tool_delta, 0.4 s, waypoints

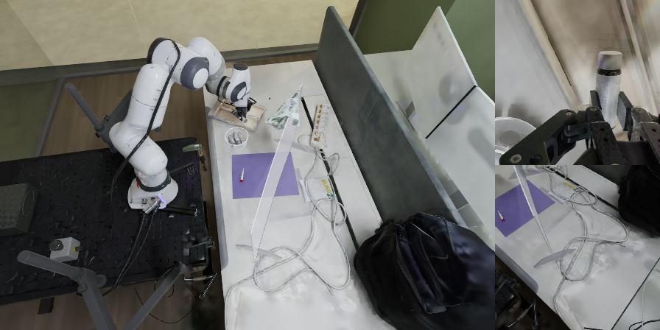R -28 1135 1016, 1 100 0, 74 0 67, 22. Camera 1185, 0 85 53, 100 0 0

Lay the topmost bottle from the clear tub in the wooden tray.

R502505523501501497478
